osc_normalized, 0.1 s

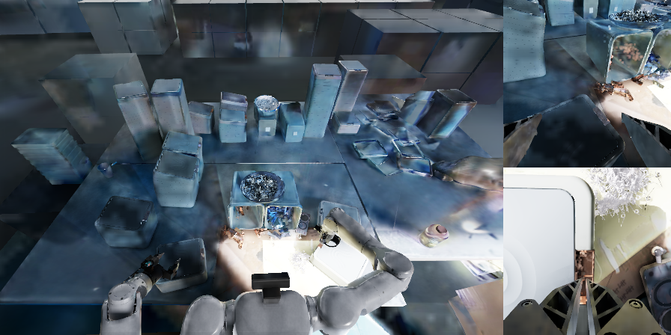R 383 -365 110, -1 2 -100, 71 71 1, 3. L 254 405 325, 77 -30 -56, -36 -93 0, 83. Camera -112 60 1269, 69 -3 -72, -5 -100 -1

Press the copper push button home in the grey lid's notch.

[0.000, -0.002, -0.021, -0.003, 0.001, -0.006, 0.95, 0.000, 0.000, 0.000, 0.000, 0.000, 0.000, -1.00]
